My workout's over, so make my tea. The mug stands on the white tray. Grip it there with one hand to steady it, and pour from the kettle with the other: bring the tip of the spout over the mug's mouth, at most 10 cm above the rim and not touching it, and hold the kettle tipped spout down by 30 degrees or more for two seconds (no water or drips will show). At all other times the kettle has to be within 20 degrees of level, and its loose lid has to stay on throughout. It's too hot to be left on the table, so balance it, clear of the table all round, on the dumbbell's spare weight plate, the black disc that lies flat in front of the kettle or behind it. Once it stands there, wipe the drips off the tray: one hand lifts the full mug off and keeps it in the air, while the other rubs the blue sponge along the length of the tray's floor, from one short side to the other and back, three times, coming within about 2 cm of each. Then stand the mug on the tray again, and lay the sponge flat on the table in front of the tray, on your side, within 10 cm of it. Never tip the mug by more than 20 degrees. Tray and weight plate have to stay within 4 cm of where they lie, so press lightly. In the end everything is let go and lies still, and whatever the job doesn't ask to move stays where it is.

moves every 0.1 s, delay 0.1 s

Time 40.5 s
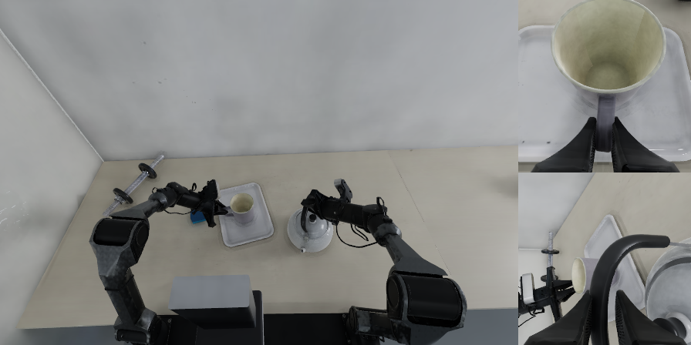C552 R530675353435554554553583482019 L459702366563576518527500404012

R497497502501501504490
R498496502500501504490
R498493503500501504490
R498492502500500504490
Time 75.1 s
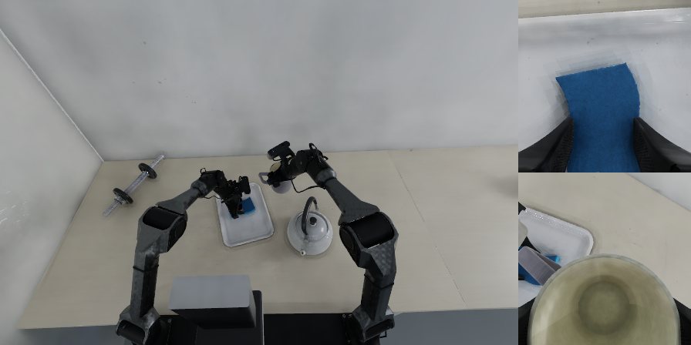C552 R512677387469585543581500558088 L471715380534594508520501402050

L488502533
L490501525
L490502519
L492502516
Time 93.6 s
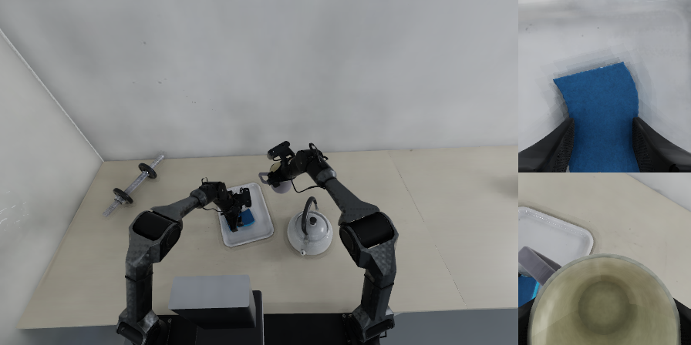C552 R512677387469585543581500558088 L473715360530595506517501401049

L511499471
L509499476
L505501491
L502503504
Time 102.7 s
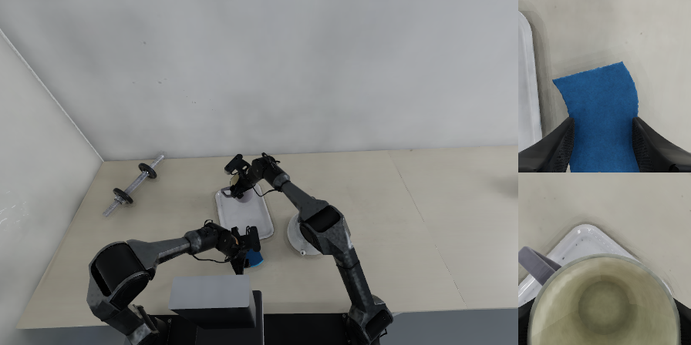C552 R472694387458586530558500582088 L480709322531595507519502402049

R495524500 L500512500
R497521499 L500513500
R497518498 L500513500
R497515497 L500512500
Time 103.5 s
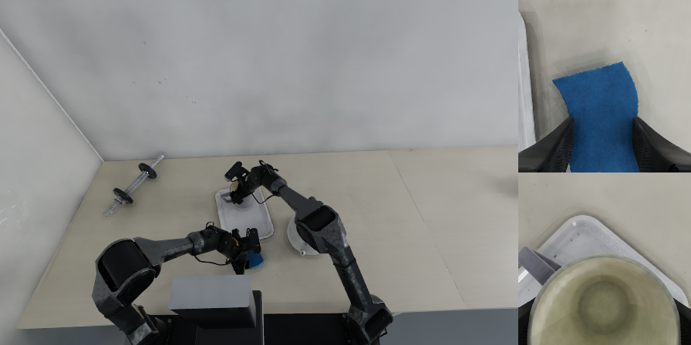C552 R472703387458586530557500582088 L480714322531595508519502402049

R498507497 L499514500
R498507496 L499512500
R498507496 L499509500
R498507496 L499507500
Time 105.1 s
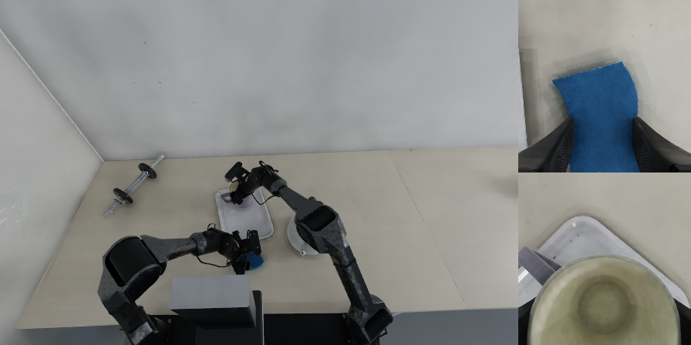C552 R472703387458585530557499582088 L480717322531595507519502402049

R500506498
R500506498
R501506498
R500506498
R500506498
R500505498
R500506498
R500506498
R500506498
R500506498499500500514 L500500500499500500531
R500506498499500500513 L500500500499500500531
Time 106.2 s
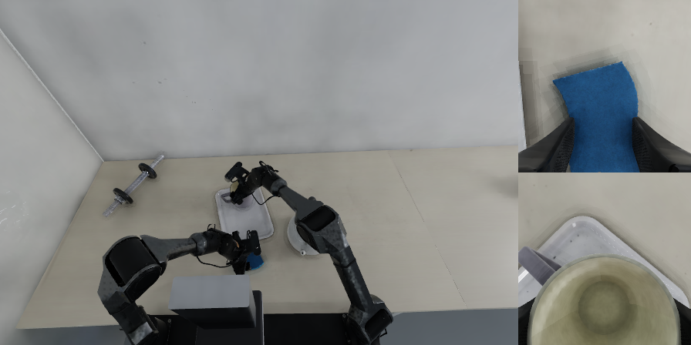C552 R472703387457585531557499582088 L480717322531595507519501402062

R501505498499500500511 L500500500499500500518
hold
R499497500
R499496501
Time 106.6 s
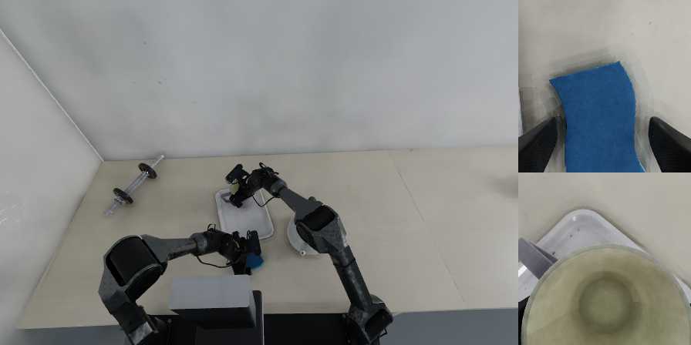C552 R472706387458586529558500582099 L480717322531595507519501402080

R499496501
R505492499 L497493502
R511487498 L494487504
R518478492 L491474503
R523468488 L489462504
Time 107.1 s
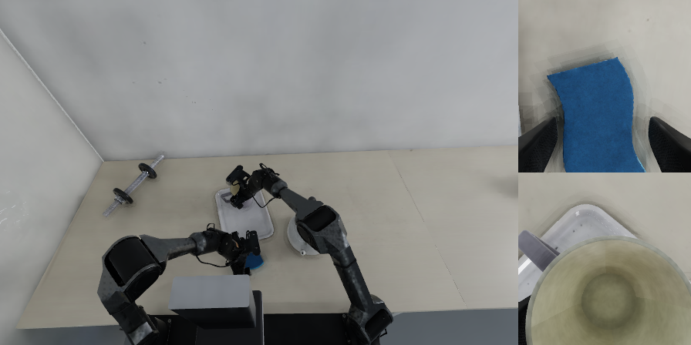C552 R475704383458587528556501583099 L478714321531595505519499402080

R527462487502500500500 L479459507503497499500
R528461486 L470461509503493499500
R525465487 L463469511502490500500
R523469487 L459476511501489500500
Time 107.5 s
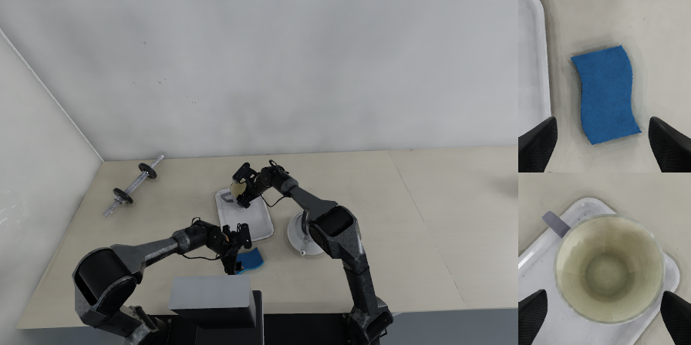C552 R482694380458586530556499583099 L471703323531595508524500403080

R521474487 L460481510500489501500
R515482491 L473487506501493500500
R511486493 L477489505501494500500
R509489495 L478490505501495500500
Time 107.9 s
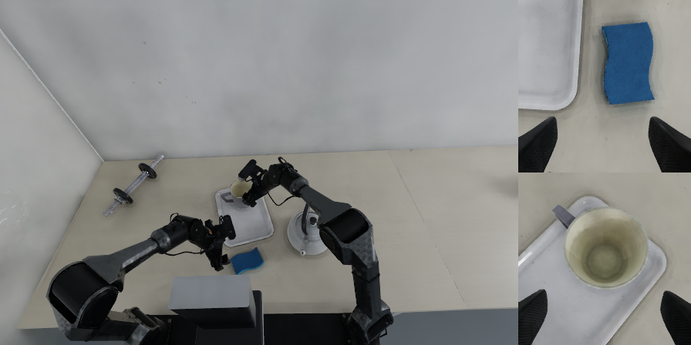C552 R486689377458585530557499582099 L461699326530595511534500406080

R508489495 L478489505501495501500
R508489496 L481490505501496501500
R507490496 L483491504501496501500
R507491496 L486492504502497500500
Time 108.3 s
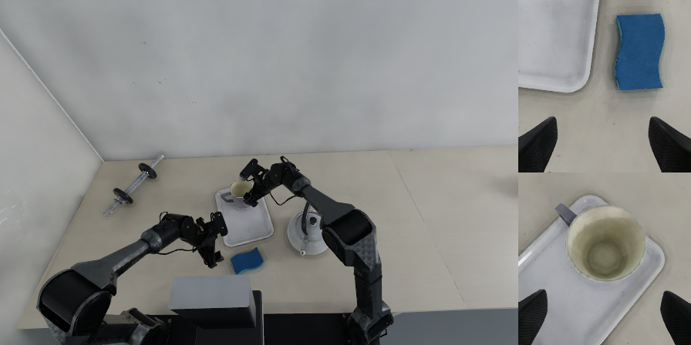C552 R487687376458586530556499583099 L455696327529595512540499408080

R506493497 L491494503
R505494498 L492494502502499500500
R505494498 L491495502501498500500
R504494498 L490494502
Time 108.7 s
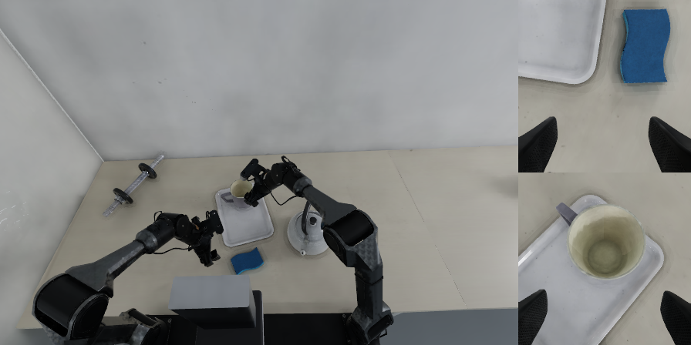C552 R487686376458586530556499583099 L452695328529595513542500409080

R504494498 L490494502501498500500
R504494498 L492494502
R504494499 L495495501
R504494499 L497495501
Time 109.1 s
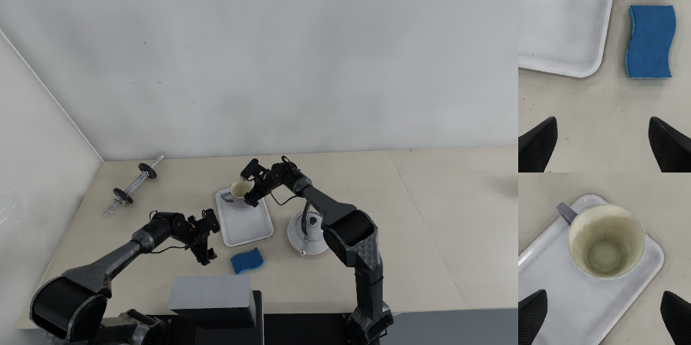C552 R488686376458586530556499583099 L450695328528595513543500410080

R504495499 L498496501
R503495500 L498496501
R502495500 L499496502
R502496500 L499496501
R502496499 L499496501
R502496500 L499496501
R502496500 L499496501
R502496500 L499496501
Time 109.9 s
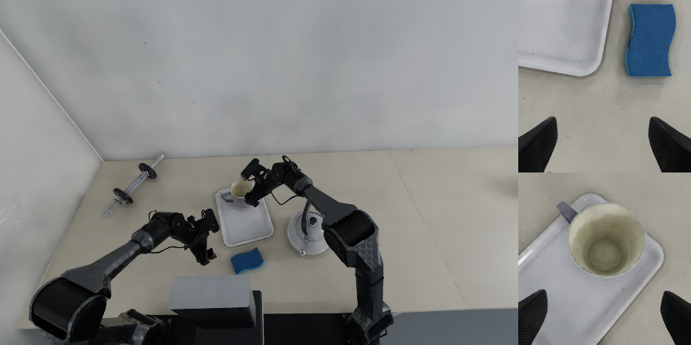C552 R488686376458586529556499583099 L450694328528595513543500410080

R502496500 L499497501
R502496500 L499498501
R502496500
R501496500
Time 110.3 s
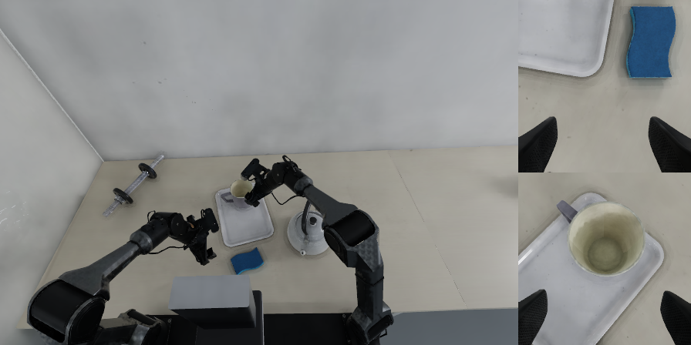C552 R488686375458586529557500582099 L449693328529595514543501410080

R501497500
hold
hold
hold
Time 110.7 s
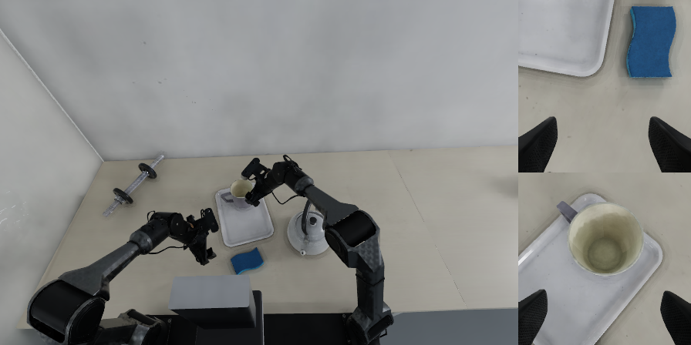C552 R489685376458586529557500582099 L449693328529595514543501410080

hold
hold
hold
hold
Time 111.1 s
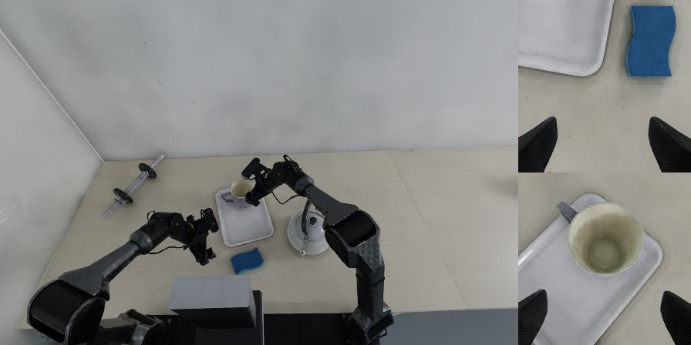C552 R489685376458586529557500582099 L449694328529595514543501410080

hold
hold
hold
hold
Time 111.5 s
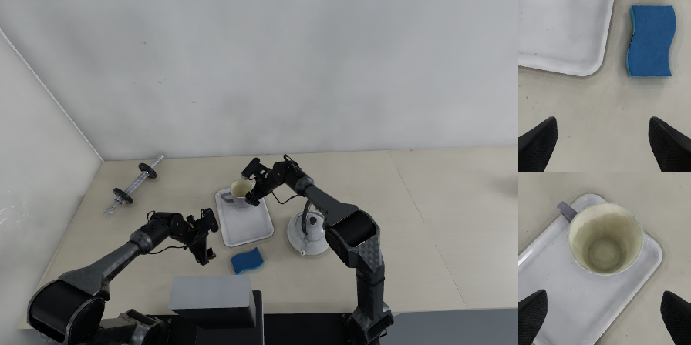C552 R489685375458586529557500582099 L449694328529595514543501410080

hold
hold
hold
hold
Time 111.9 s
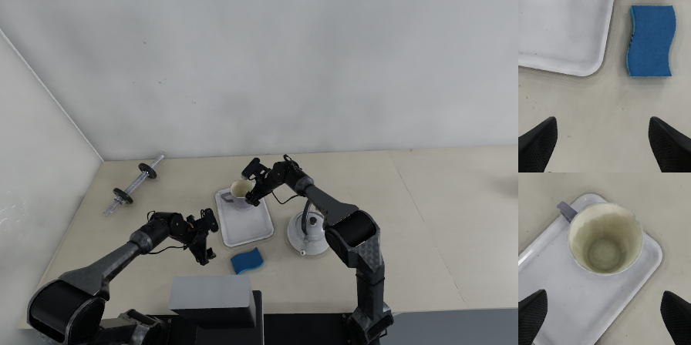C552 R489685375458586529557500582099 L449694328529595514543501410080

done
